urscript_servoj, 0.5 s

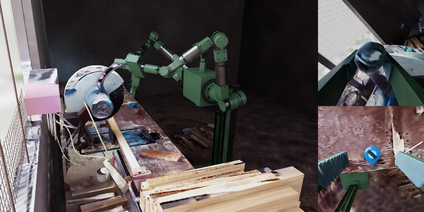R joints 47 46 -39 -109 109 72 62, 479 -399 117, 22 -3 -98, -14 -99 0, 86. L joints -77 84 71 -117 -143 -44 26, 677 98 468, 74 -67 7, -43 -56 -71, 42. Torso joints 566. Base. Head 0 28. Camera 988 1670 787, -31 -89 -34, -94 33 0
servoj([0.8221, 0.8052, -0.6733, -1.9087, 1.8963, 1.2590, 1.0784]) # right
rq_move(0) # right
servoj([-1.3500, 1.4637, 1.2370, -2.0453, -2.4938, -0.7663, 0.4499]) # left
rq_move(129) # left
set_torso([0.566])
set_base([0.000, 0.000, 0.0000])
set_head([0.0003, 0.4917])

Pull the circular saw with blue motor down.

servoj([-1.3504, 1.5037, 1.2566, -2.1627, -2.5710, -0.9354, 0.5703]) # left
rq_move(47) # left
set_base([0.000, 0.000, -0.0005])
